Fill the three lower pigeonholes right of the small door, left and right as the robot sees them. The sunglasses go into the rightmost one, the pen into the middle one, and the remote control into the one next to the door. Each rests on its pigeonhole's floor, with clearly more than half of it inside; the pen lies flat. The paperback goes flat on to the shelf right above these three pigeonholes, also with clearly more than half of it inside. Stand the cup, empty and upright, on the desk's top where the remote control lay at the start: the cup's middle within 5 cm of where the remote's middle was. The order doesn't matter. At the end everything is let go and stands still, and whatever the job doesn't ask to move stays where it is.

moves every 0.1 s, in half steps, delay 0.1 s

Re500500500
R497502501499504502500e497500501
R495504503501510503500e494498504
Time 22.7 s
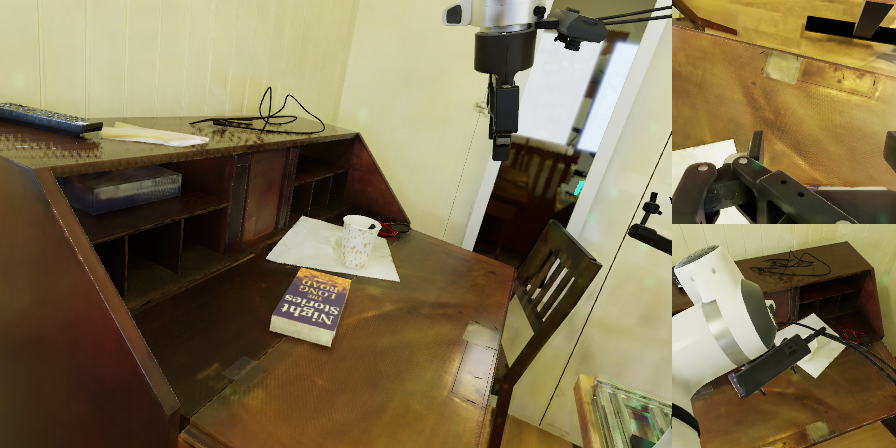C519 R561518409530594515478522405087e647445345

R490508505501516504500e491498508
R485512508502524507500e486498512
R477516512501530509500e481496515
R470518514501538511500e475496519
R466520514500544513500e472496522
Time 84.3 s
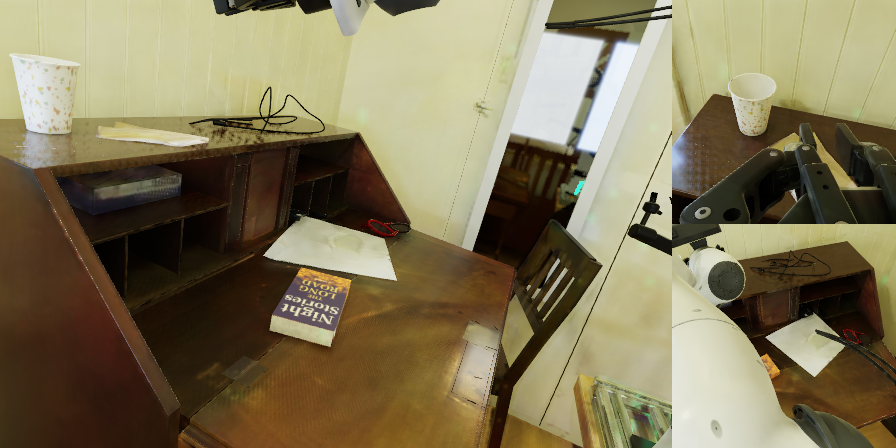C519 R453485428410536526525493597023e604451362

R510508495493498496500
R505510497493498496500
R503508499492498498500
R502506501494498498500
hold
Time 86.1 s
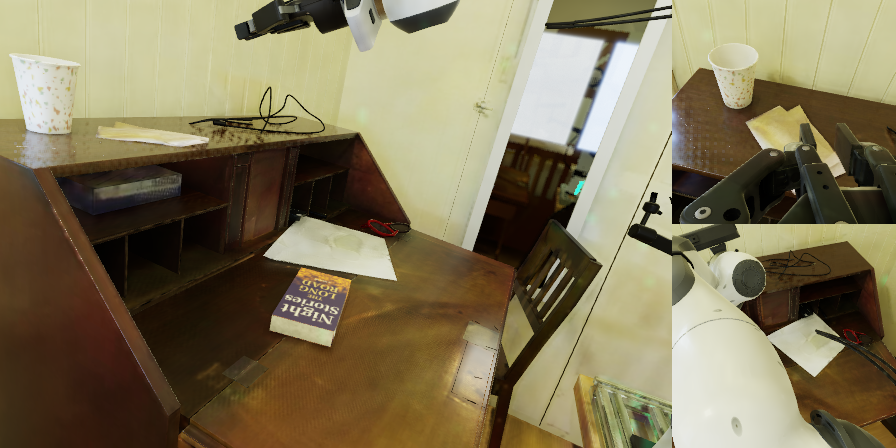C519 R461500444415546525525493597023e605451366

R568644694506502483500e457540581
R591660712505500485500e460552598
R567618664505498491500e467544582
R604644699505498491500e475556605
R641662720504498493500e487568624
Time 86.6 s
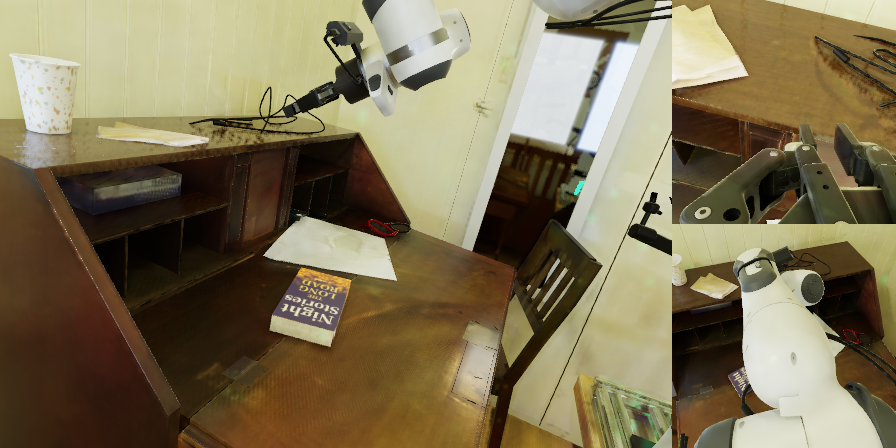C519 R482529479422557526525489596023e602457380

R607624671505498497500e491556600
R647644688504500499500e504568617
R678654692508500502500e522578627
R630614645507500504500e519564598
R664626651508500507500e535574608
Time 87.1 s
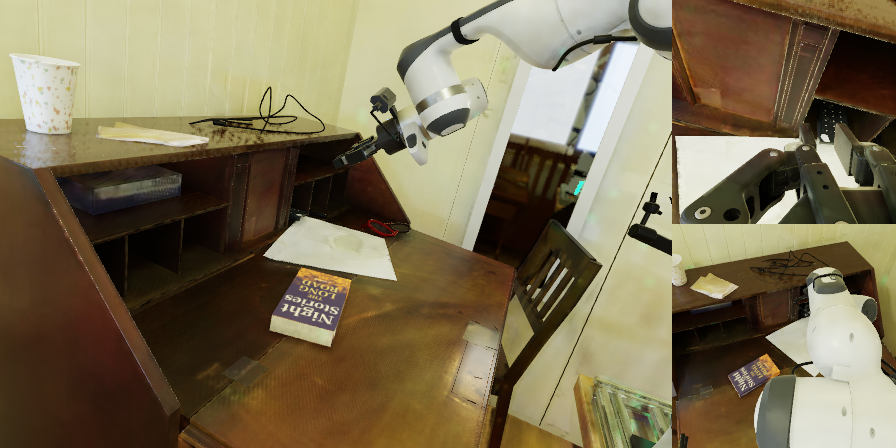C519 R520560513426562526525488596023e606467400

R684628645511502510500e549580608
R710632643515502513500e566588609
R654598608513502511500e553572584
R649588598515504513500e557572577
R627574583517504512500e553566565
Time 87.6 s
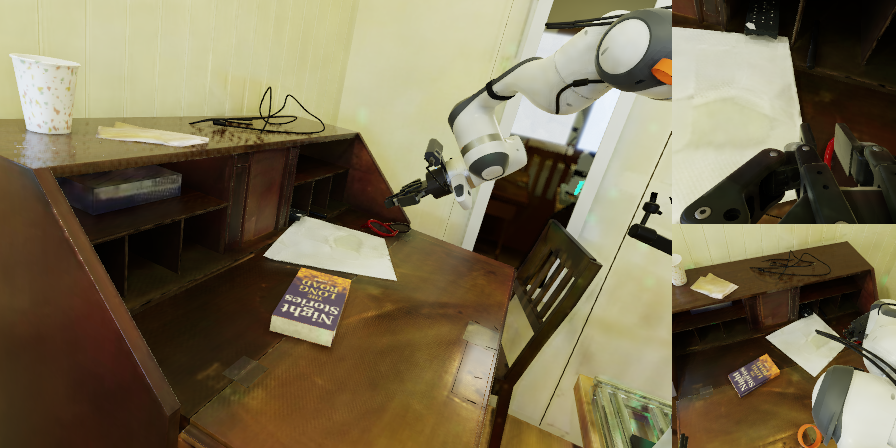C519 R554580529425559529526487596023e614476413

R611562572517504512500e549560556
R584548559516504509500e540552544
R546528546514504509500e526540531
R511510537510502507500
R488500530509502505500
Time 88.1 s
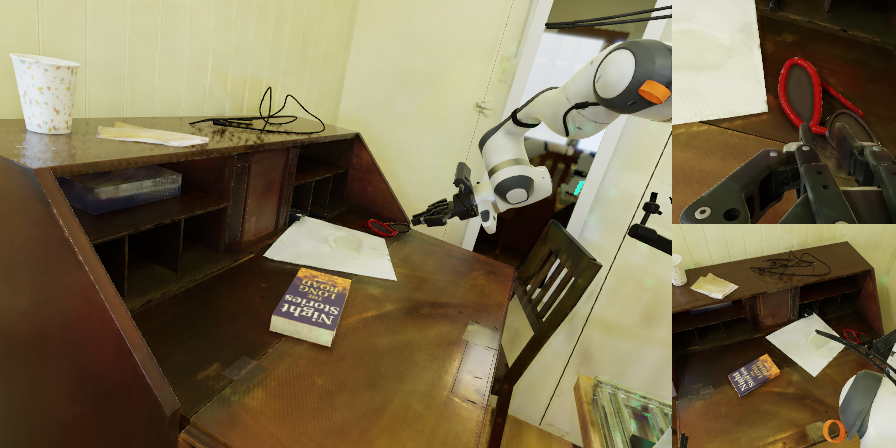C519 R571589535423555532528484595023e622482420

R485498527509502505500
R488500525509502505500
R492504525507502504500
R497506522508502502500
R499506516
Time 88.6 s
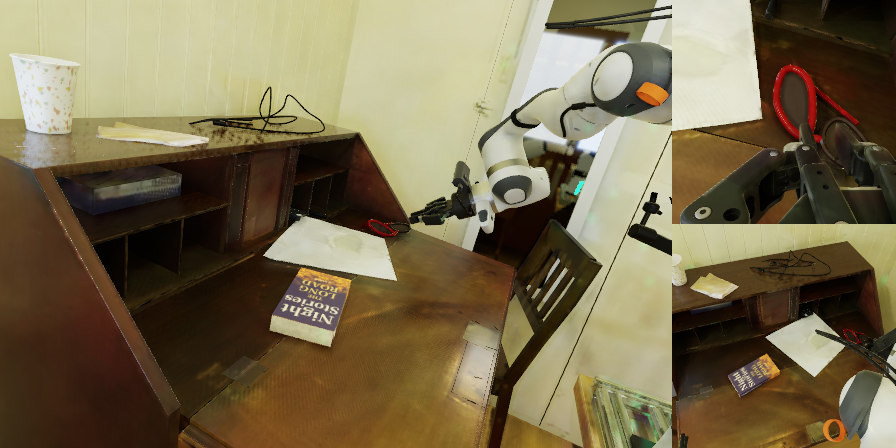C519 R569588537422553534528482594023e621483420

R501504511
R502502507
R505498504
R504498501
hold
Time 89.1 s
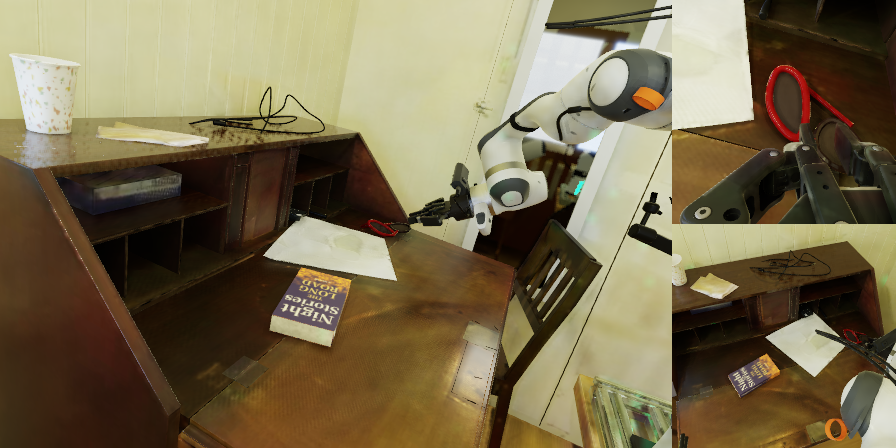C519 R569589539422552535529480594023e622485421

hold
hold
hold
R501498496
R501498496
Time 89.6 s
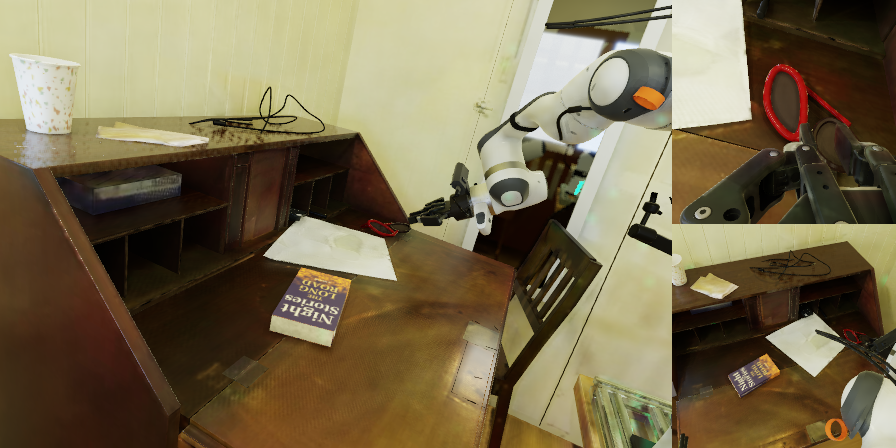C519 R569589539422552535529480593023e621485422

R501498496
R501498496
R480508504498502499500
R460516512498504499500
R440526523498506499500
R424536532498508499500
R430546536497508501500
R440554537497508501500
R457554535497506501500
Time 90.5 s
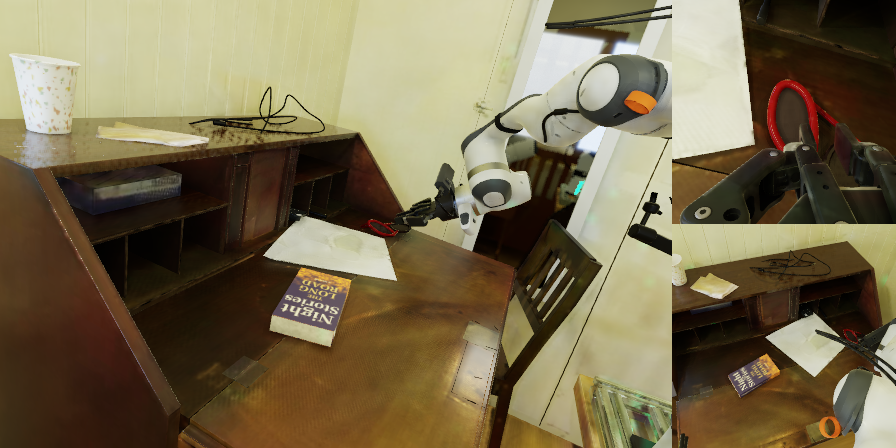C519 R557594541424553538532479593023e617490423

R471552533
R479542531
R483534528
R486522523
R488514519
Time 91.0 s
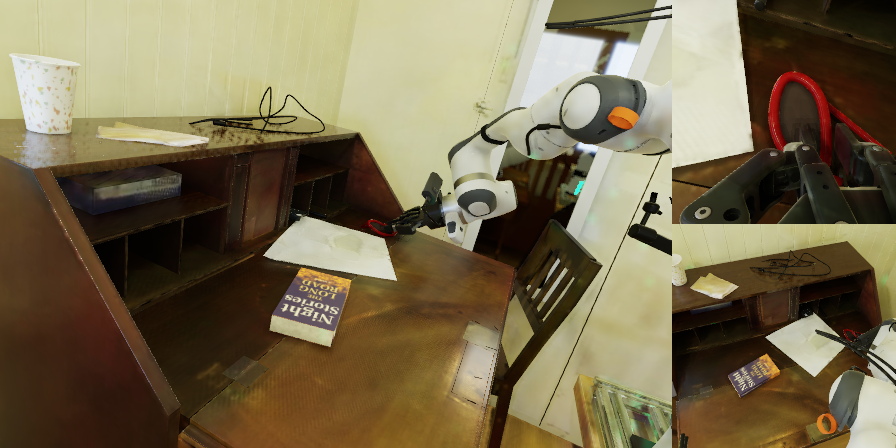C519 R555600544424553538532479592023e615496425

R491508516497504503477
R491506514497504503477
R492506512497502503480
R492506512497502501489
R493508508497502501491
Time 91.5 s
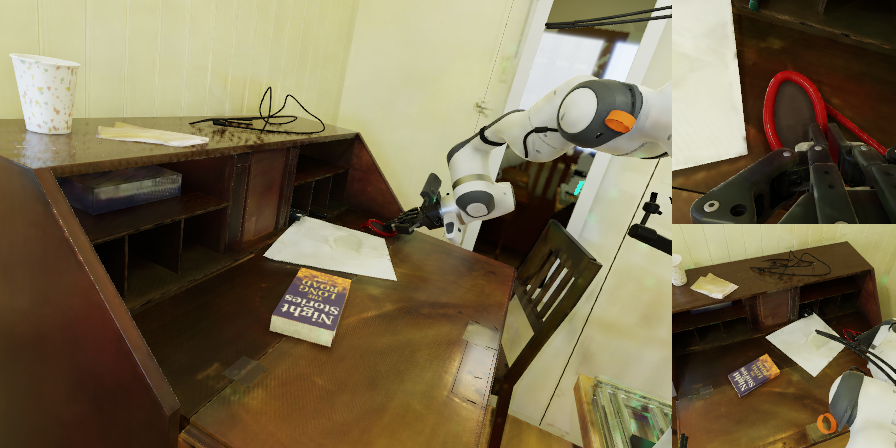C519 R554600545424552539533480592009e615498426

R494508506498500499491
R497508503498500499491
R500508500
R503506497
R504506495
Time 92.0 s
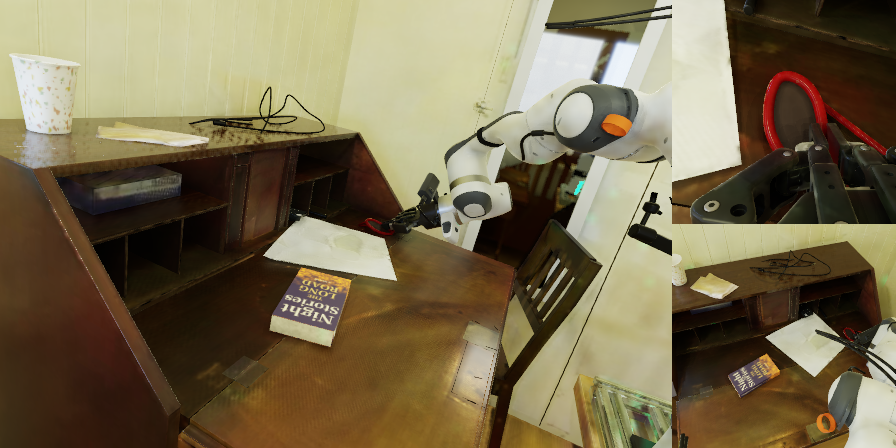C519 R553600546424551539534481592009e614499426

R506506496
R506488496
R506468496
R504446501497504495491
R502422507496508492491
R495402515495514488491
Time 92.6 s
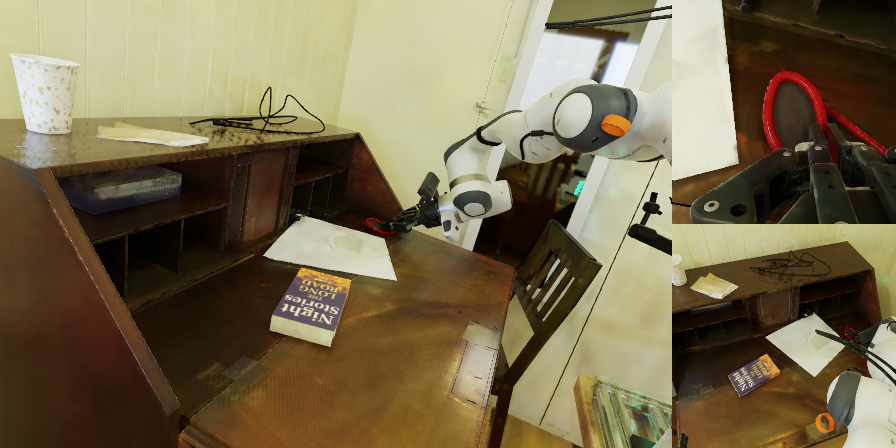C519 R554598547425553540536482592009e613498425

R490392518494518486491
R489404513494516487491
R491420508493512489491
R500448500496508494491
R508470496
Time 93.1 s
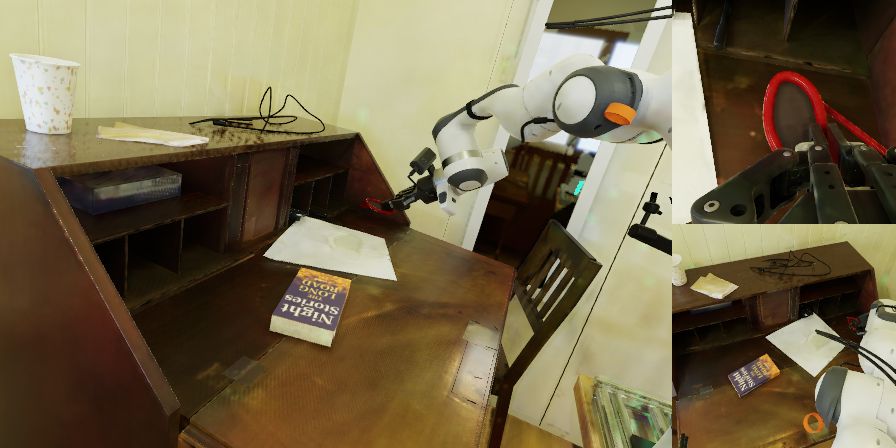C519 R551584551434560545543481588009e609492422

R512482495
R513486494
R511486493
R507486490
R506486489
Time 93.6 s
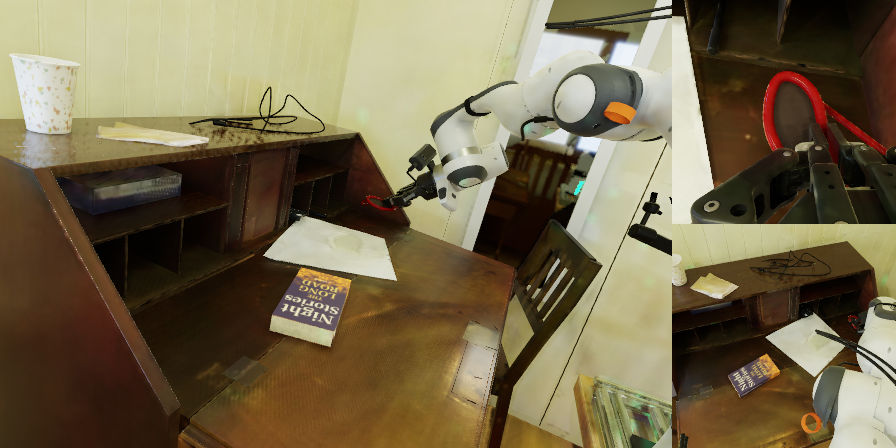C519 R552584552435561545544481588009e608491421

R506486489
R503488490
R502490492
R498496493
R497500495
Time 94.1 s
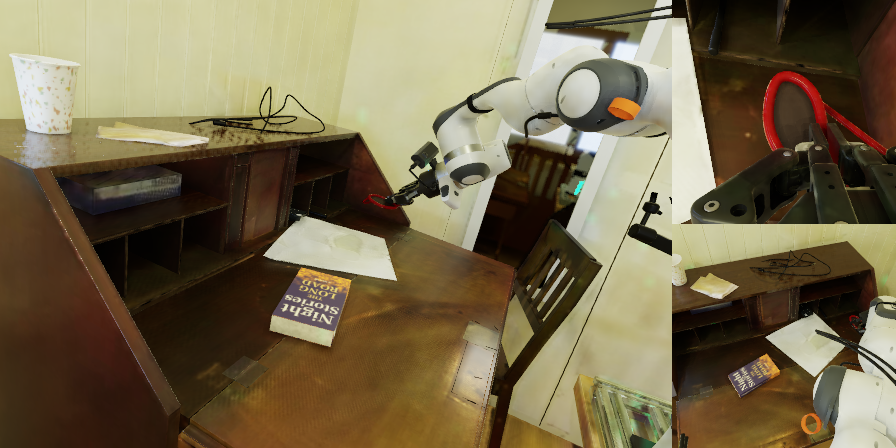C519 R553582551435561545544481588009e609490420

R495502496
R496502499
hold
hold
hold
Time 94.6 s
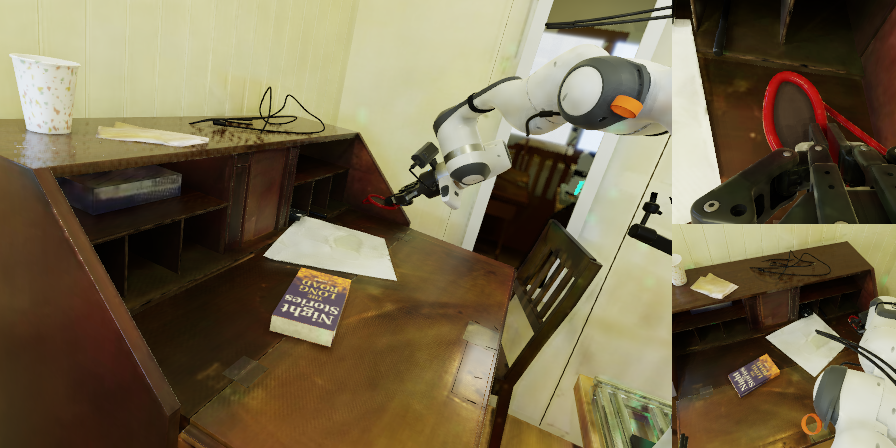C519 R552582550435561545544482588009e608489420

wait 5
R490502505500506500491
R484504505500514500491
R472508508499530497491
R465512512497542497491
R454518513497552497491
R448522511497556497491
R448526517499560497491
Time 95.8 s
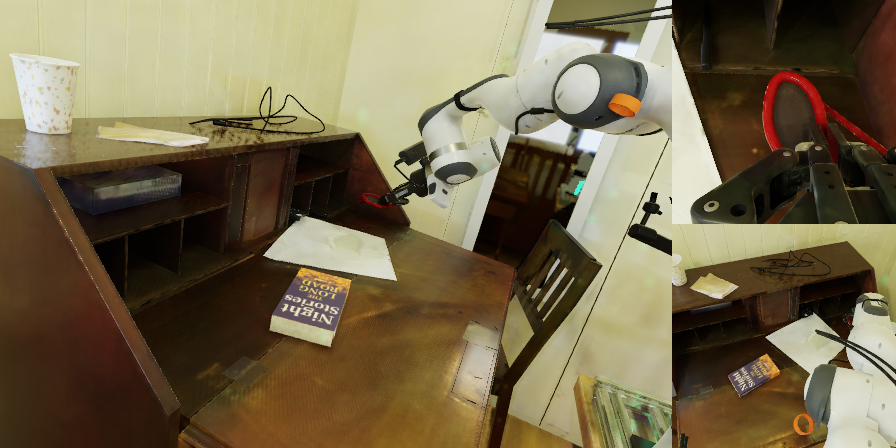C519 R546583550446563555560483578009e602491418

R453528523499562497491
R457532535503560497491
R463534543508556496491
R468526542509542497491
R466524552516536501491
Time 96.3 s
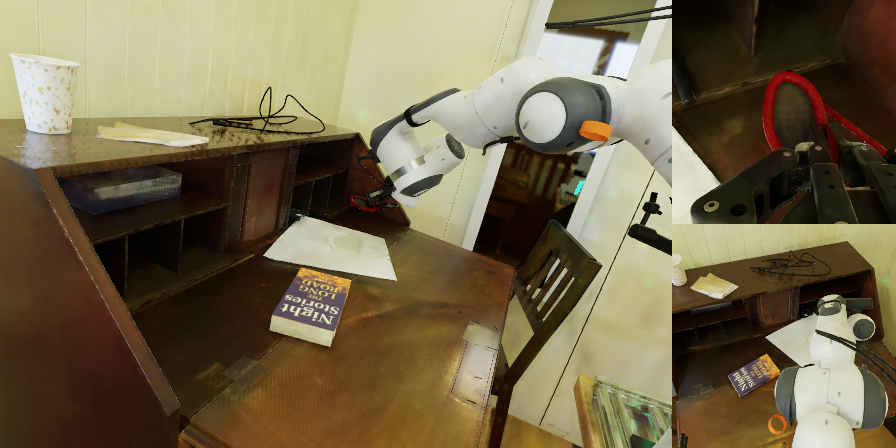C519 R539588551467567567582484555009e588502414

R467522563522532503491
R471522577528528505491
R467526582532522506491
R458528573532514506491
R451526560530508505491
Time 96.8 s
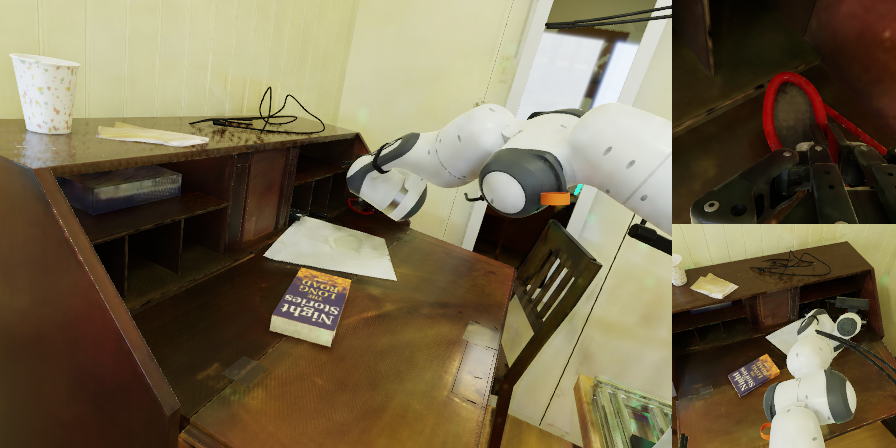C519 R540593562480560577591481538009e581522413

R445524541526500504491
R440522525520496504491
R440512510513492504491
R446502504509492505491
R448492500506492506514
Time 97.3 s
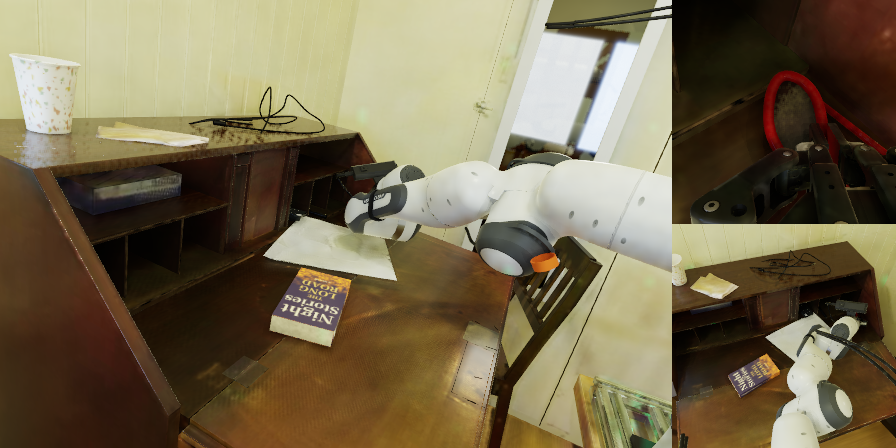C519 R540599569484554583592478532009e585539415

R445488495504492506512
R444488492505490504512
R446490491505492504510
R456492492503494503500
R472494495
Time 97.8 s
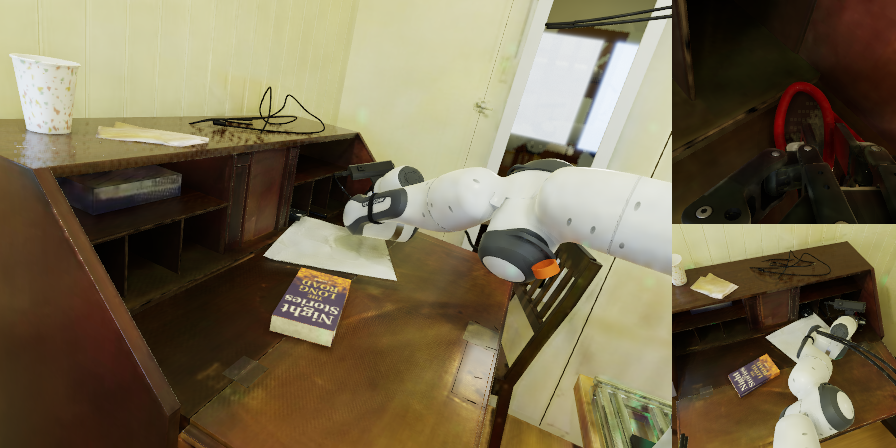C519 R534598568480552583591479535021e587542416

R486496498
R494496500
R501496503
R503496503
R506496502
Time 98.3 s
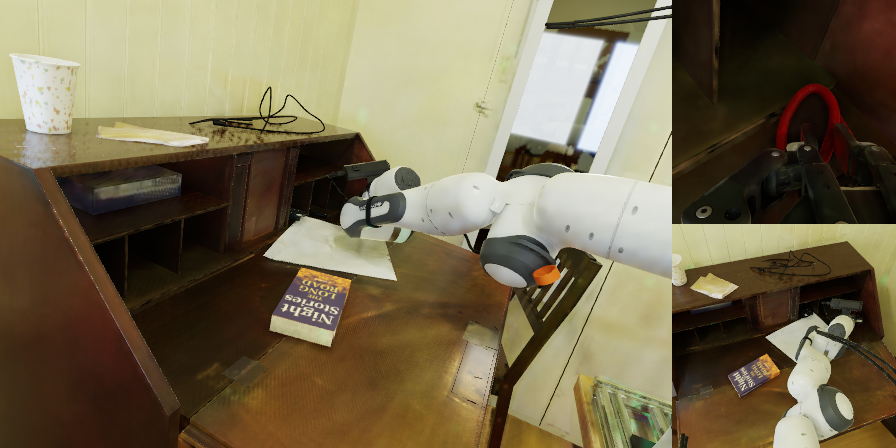C519 R532598568479551583591478536021e587543416

R504498501
R504482501
R503466499
R503450497
R504440495
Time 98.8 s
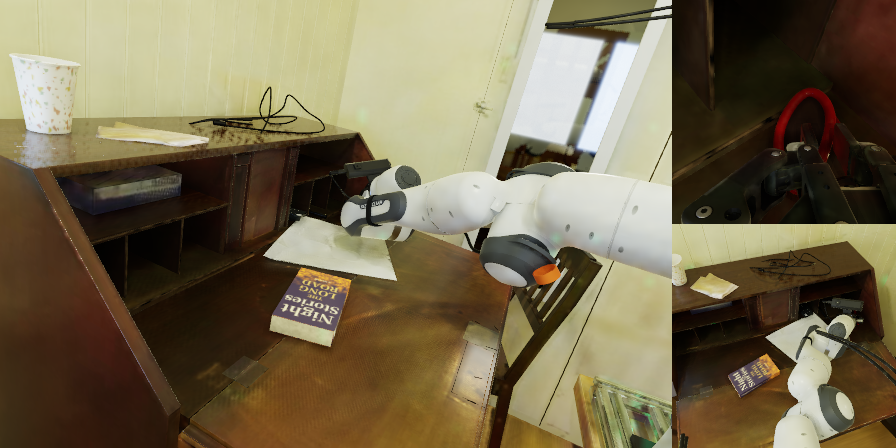C519 R532595569479551584592480535021e586541416

R504432487
R505430477
R505416459498498493536
R506402447498498493536
R508388437498498493533
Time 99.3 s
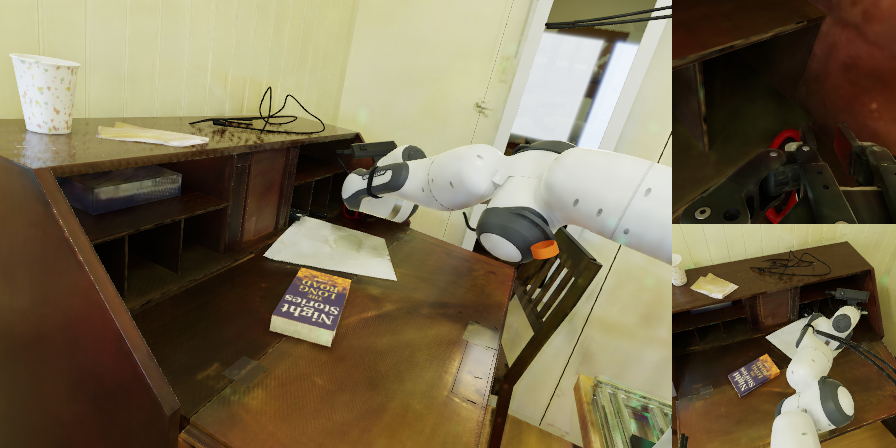C519 R533576570479548585592481534036e582527413

R511384428496498492524
R512394424494498492516e452346426
R512408422492498491507e461360425
R513440426490496491500
R514466435490496491500
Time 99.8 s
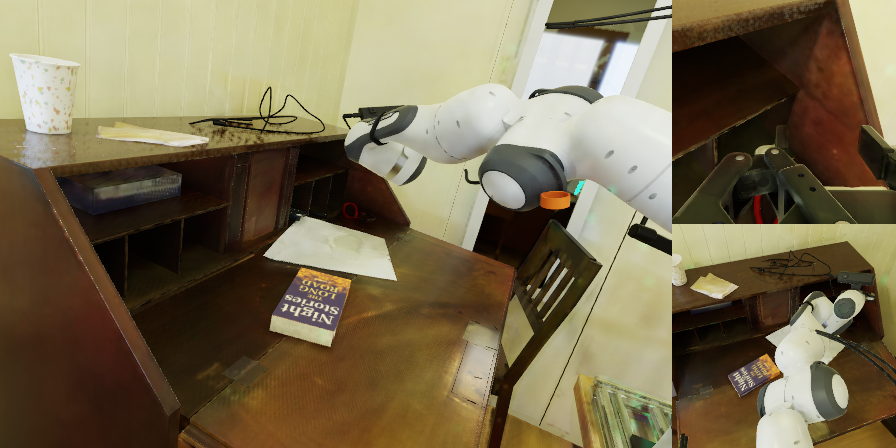C519 R533554565479547586593481533057e577510407

R517496447490496491500
R516512457492496491500
R510522463492496491500
R505524466494496492500
R500520466494494492500
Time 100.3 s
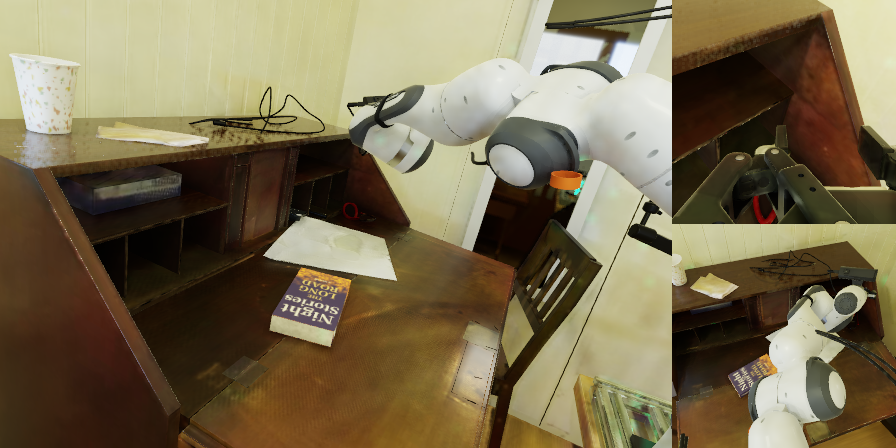C519 R535551562480549585593482533057e576503403

R500516468494494492500
R500514473496494492500
R505512478497496491500
R508510488498496493500
R509510497498498493500
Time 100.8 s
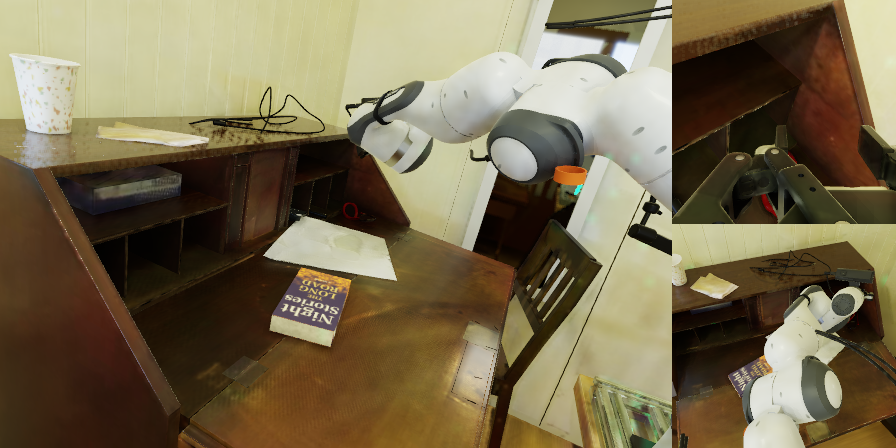C519 R534553558479551584592481535057e575501401

R508506502
R503502505
R500498506
R498498506
R498496506
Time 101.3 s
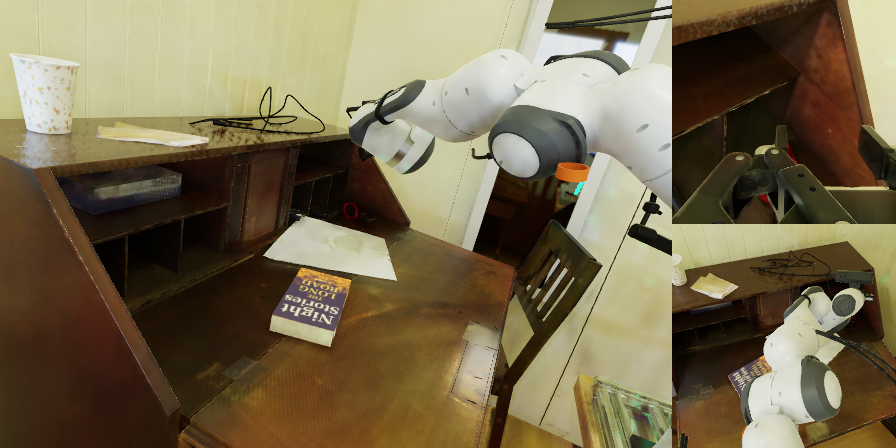C519 R536554557480552583591479535057e575500401

R498496506
R498498506
R496498505
R497500503
R497500503
R497500503
R497502503
R499502504
R499502504
R499504504
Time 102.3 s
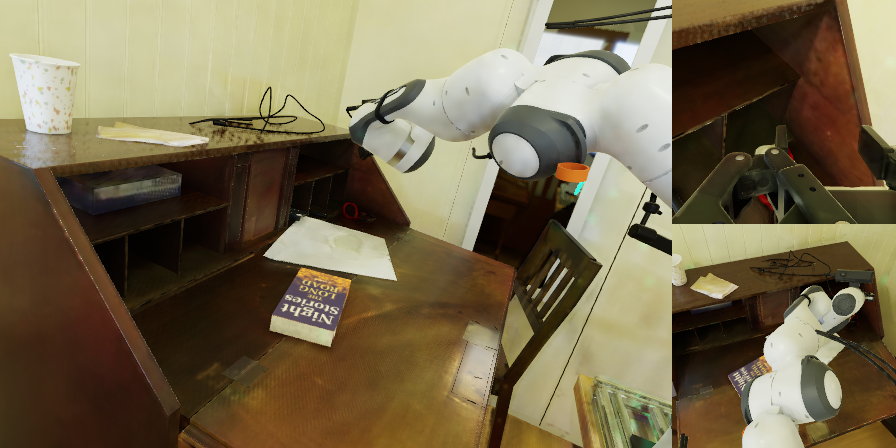C519 R535553558479552583591479536057e575500401

R499504502e501504504
R496508499501496496500e501502503
R493512496499492491500e503498503
R487518489499486485500e504494501
R480524483497480478500e506488500
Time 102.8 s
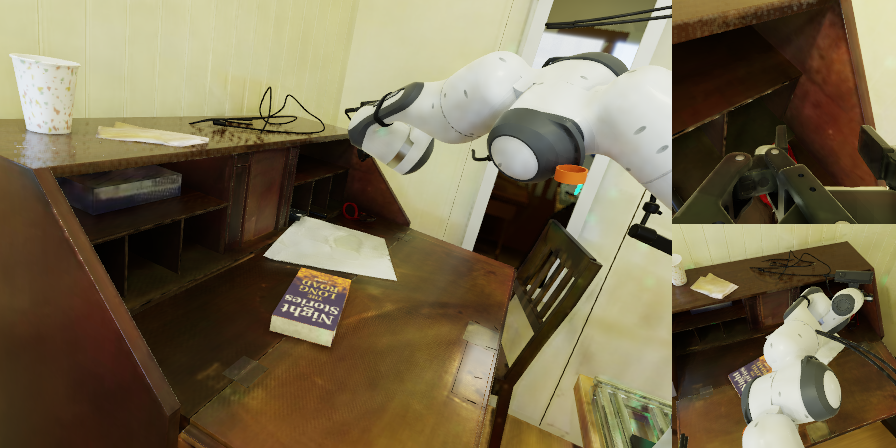C519 R534555557480553583590477537057e575501401

R474532475494472473500e506484500
R471538467493466468500e509478499
R467542460493460464500e509472497
R461544452491456462500e512466495
R456546440490450459500e513458494
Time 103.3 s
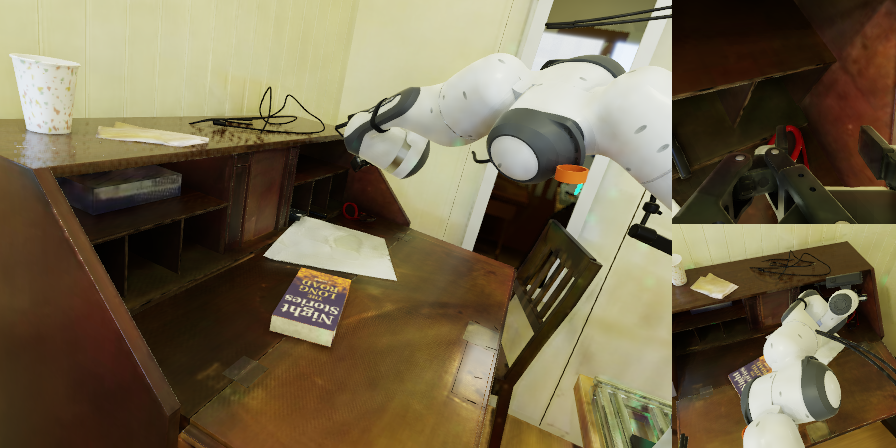C519 R529563554476559577575461553057e575501401

R451544430489442455500e516450490
R449544416488436452500e517444487
R444544406488430452500e518440485
R441544395489426450500e518436483
R439544384491420451500e519436481
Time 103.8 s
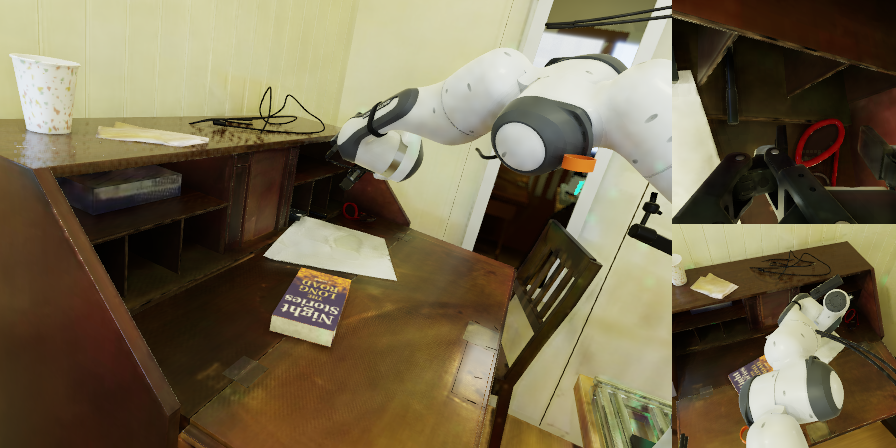C519 R519574543471571564536446576057e575498400

R437544375491414451500e521434481
R438540365493408451500e521434480
R438536358494404452500e524432478
R441530351496398455500e524432478
R443526343498394455500e524430476
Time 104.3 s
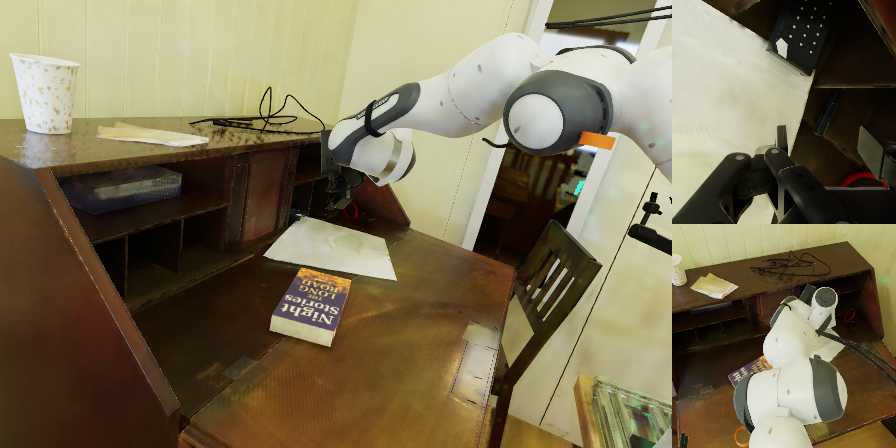C519 R507584524468583545474447581057e577493399

R447520338497390457500e527430475
R451514333498388460500e527430475
R456508330500386462500e529432474
R462502330501384465500e529432474
R469498328502384467500e530432472
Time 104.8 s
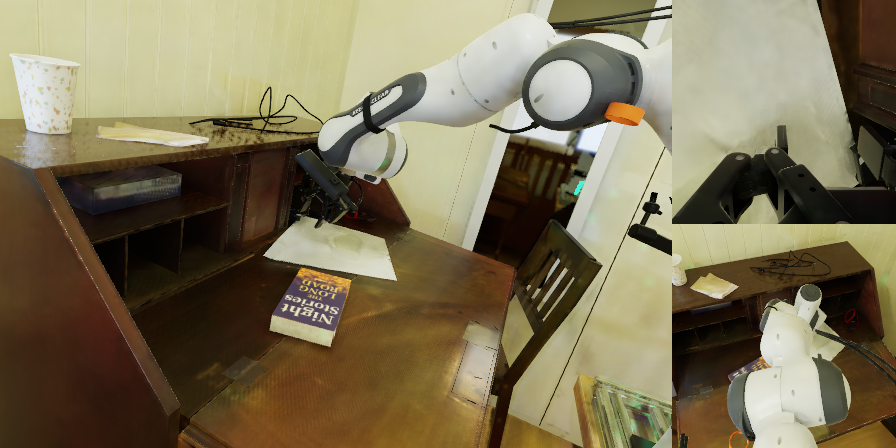C519 R497591500470592524418462544057e578486396

R475492330502384469500e530434472
R481488332503384472500e531436470
R488484336502384475500e531438470
R494480343503386478500e533438471
R500478349503388478500e533442471
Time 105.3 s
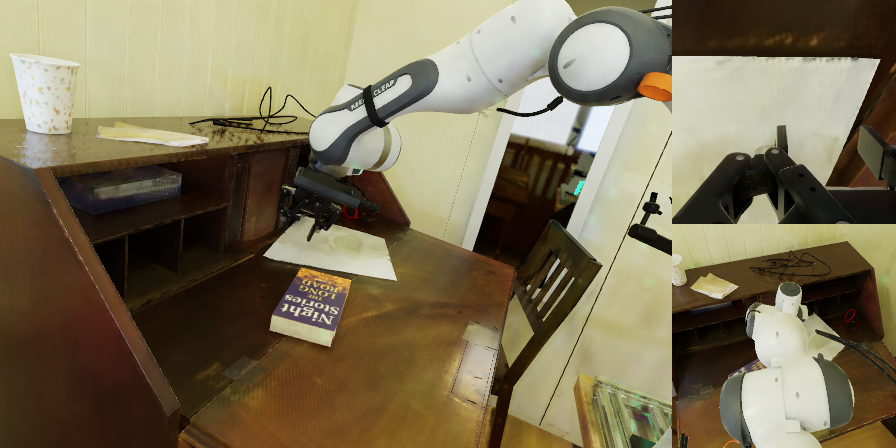C519 R491592475479597509404481480057e581480393

R504476356502390480500e533444471
R508472364502394482500e533446471
R512472371501400484500e530448472
R515470381503406484500e530450472
R517470390502410486500e530452472
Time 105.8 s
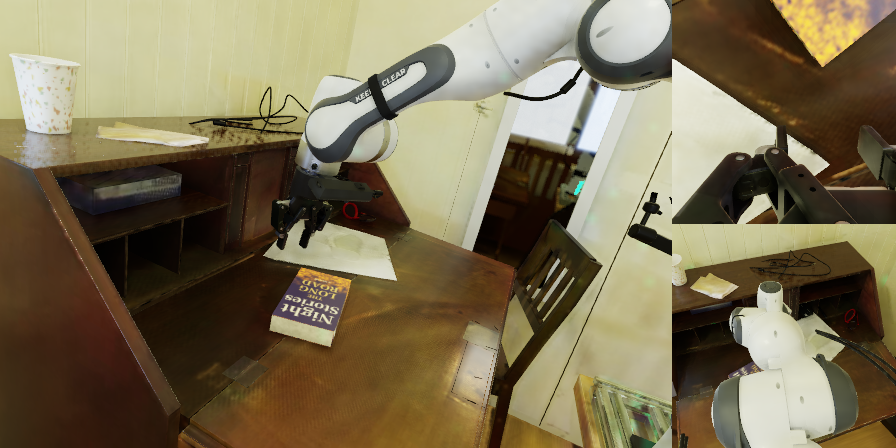C519 R491590455491600501433495426057e583474389

R517470396502416488500e529456474
R518472405500424487500e527458475
R519472416499432489500e526462477
R518474424499438491500e524464478
R515476433500446494500e523468480
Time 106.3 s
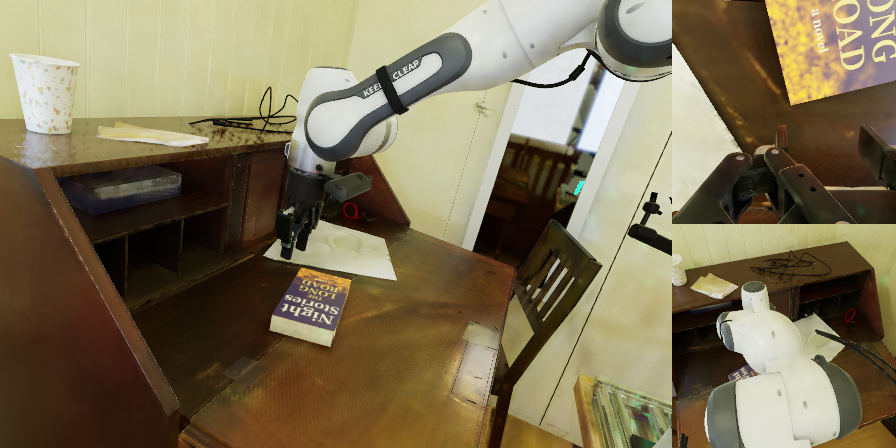C519 R492588445498600500462500407057e585471387

R513478441499456496500e521470481
R510480449499466497500e520474483
R508480454498474499500e518476485
R508482461498480499500
R508482463497484501500
